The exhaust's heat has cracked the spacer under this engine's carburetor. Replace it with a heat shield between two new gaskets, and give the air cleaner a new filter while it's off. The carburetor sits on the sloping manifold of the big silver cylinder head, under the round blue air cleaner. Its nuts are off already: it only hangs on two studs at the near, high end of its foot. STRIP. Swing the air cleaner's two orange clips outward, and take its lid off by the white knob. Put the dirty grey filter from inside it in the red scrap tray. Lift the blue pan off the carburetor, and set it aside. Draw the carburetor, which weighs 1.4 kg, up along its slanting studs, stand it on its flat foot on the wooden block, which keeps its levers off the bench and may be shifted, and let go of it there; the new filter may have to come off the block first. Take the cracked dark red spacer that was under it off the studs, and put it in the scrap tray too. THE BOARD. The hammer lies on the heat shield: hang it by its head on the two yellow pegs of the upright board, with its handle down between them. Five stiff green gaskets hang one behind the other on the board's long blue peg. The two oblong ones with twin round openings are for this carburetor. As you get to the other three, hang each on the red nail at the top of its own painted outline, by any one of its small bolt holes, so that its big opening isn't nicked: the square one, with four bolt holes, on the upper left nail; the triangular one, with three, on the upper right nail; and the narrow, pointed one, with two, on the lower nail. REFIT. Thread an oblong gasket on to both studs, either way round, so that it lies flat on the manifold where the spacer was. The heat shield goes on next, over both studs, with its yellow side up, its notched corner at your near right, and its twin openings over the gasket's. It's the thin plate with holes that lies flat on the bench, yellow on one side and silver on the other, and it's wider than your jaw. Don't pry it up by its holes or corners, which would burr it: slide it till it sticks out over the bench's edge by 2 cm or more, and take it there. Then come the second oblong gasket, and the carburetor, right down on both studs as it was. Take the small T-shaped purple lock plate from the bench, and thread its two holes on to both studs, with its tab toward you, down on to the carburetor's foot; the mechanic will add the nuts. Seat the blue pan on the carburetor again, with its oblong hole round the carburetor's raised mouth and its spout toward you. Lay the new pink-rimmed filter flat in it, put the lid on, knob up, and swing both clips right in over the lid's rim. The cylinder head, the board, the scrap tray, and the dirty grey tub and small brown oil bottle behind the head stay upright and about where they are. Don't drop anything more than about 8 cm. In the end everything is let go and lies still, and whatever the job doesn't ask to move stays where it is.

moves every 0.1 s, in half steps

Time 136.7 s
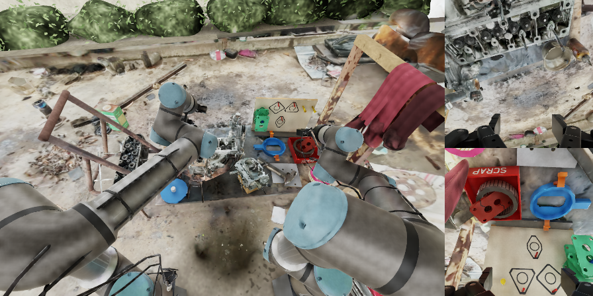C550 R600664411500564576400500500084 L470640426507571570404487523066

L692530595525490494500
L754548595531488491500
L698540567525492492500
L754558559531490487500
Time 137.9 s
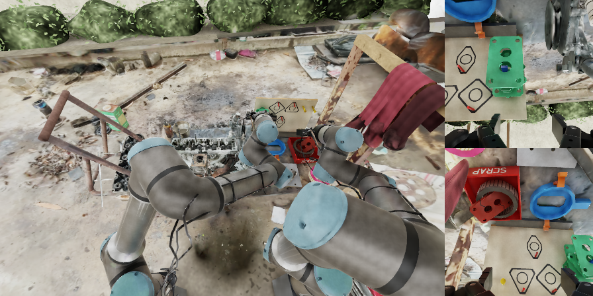C550 R600664411500564576400500500084 L547660440507544590400498509066

L566526484507498493500
L535514491
L517508496
L508504497
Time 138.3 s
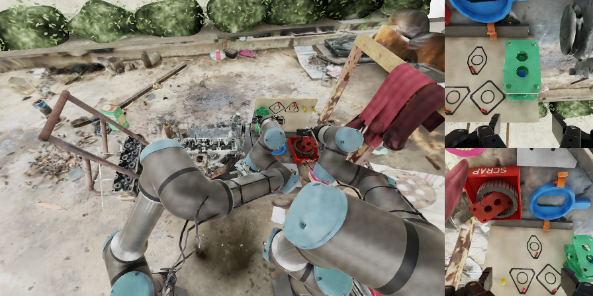C550 R600664411500564576400500500084 L552662438507542591400500508066

L504502498
hold
hold
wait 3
L500510500500500500508
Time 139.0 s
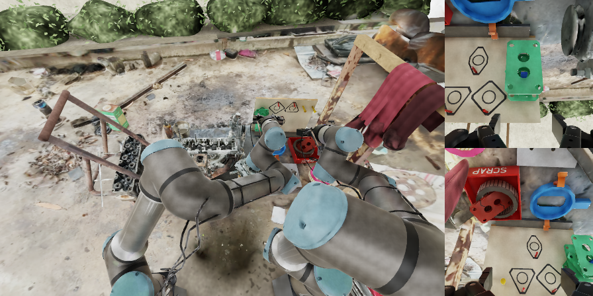C550 R600664411500564577400500500084 L553662438507542591400500508066

L500522500500500500508
L500534500500500500518
L500544500498500500518
L500548500498500500512
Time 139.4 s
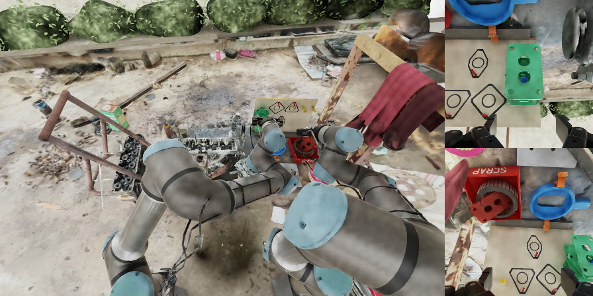C550 R600664411500564577400500500084 L553665438507542591400501508077

L500550504498500500514
L499550506498500500507
L499548510
L498544518
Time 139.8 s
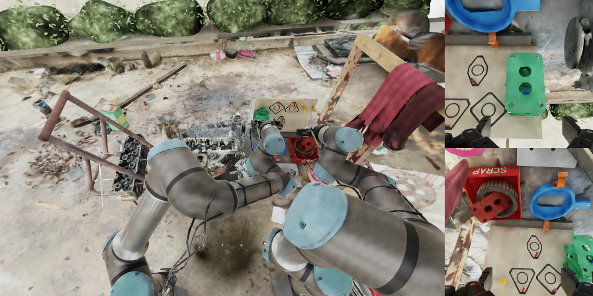C550 R600664411500564577400500500084 L554671438508542590400501508087

L499540526
L501536532
L499526528
L501524532
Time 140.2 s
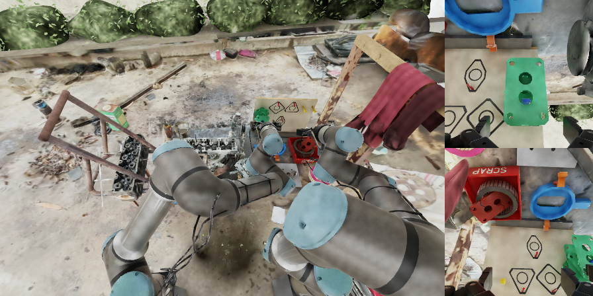C550 R600664411500564577400500500084 L554675442508542590400501508088

L501520534
L500520540
L501518536
L500518538
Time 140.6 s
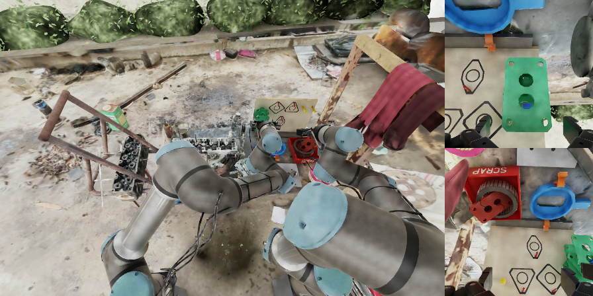C550 R600664411500564577400500500084 L554677446508542590400501508088

L500518538
L499516534
L499514530
L499514526
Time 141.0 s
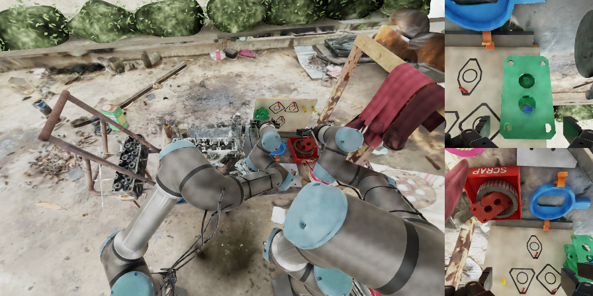C550 R600664411500564577400500500084 L555679450508542590400501508088

L498510520
L499508514
L497506510
L497504506
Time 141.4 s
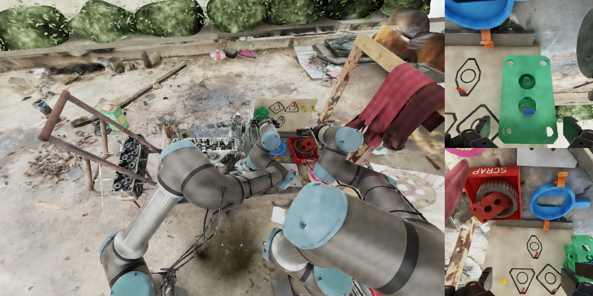C550 R600664411500564577400500500084 L555680451508542590400501508088

L498502504500500502460
L498500502500500502460
L498500500500500500460
hold
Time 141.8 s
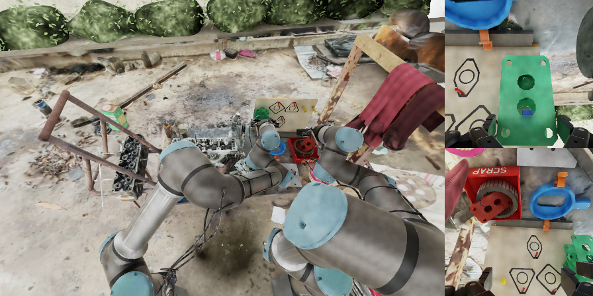C550 R600664411500564577400500500084 L554681452507543590400500508073

L500498498500500500460
L500500498500500500460
L500498498500500500460
L500498498500500500460
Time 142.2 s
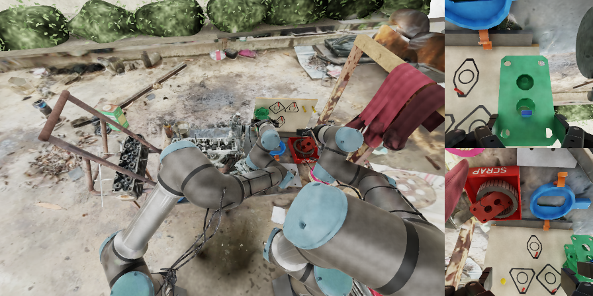C550 R600664411500564577400500500084 L554681452507543590400500508070

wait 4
L501496492
L501492486
L500490480
L498490476
L499490474
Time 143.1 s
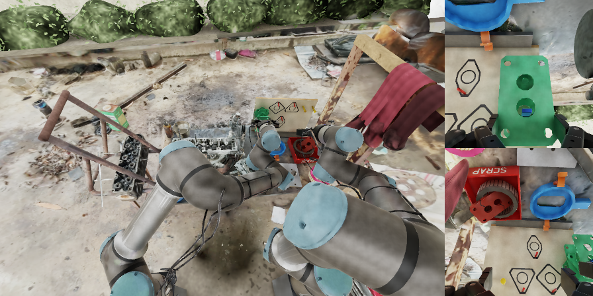C550 R600664411500564577400500500084 L554680450507543590400500508070

L497492474
L498494478
L496488476
L497484472
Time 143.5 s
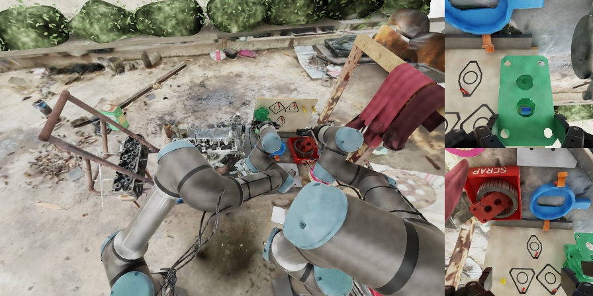C550 R600664411500564577400500500084 L554679447507543590400500508070

L497484474
L499478474
L498474478
L498478484
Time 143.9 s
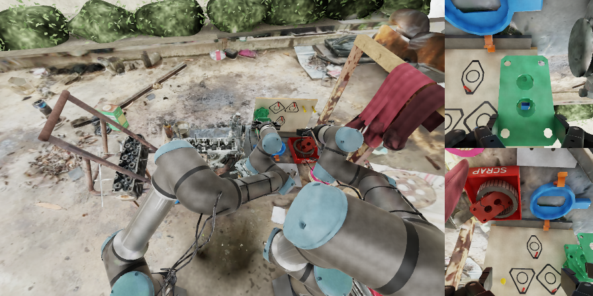C550 R600664411500564577400500500084 L554676443507543590400500508070

L499484490
L499490494
L500494498
hold
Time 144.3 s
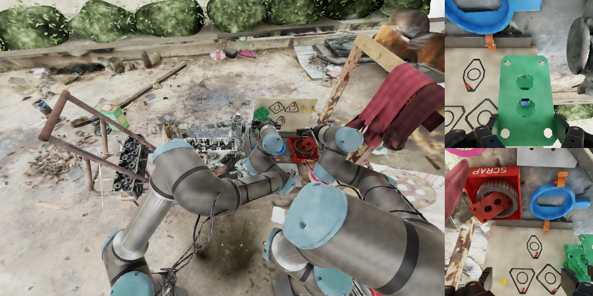C550 R600664411500564577400500500084 L554675442507543590400500508070

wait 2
L502500500498500500490
L506502503494502501490
L511504507490504501490
L517508512482506502490
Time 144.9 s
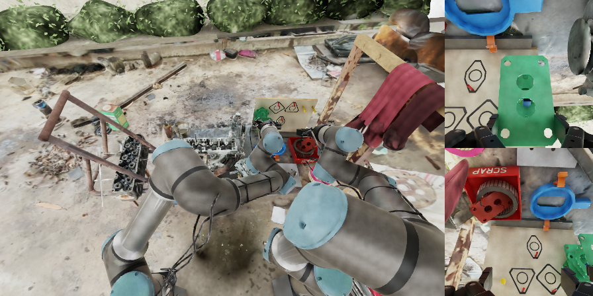C550 R600664411500564577400500500084 L554675442508544590400500508070

L519512514474508503490
L521516514465510505490
L519518510457512506490
L516518504451512507490
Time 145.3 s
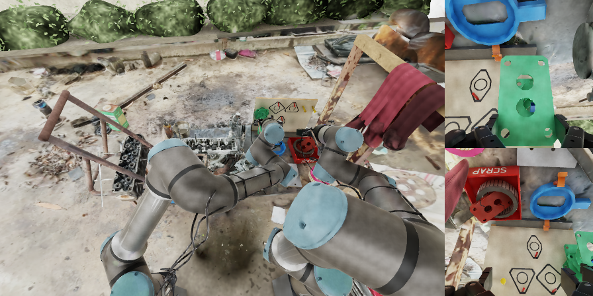C550 R600664411500564577400500500084 L557677444510556582401500513070

L509518495445512507490
L498514482439510506490
L489510469435508504490
L476502454431506503490
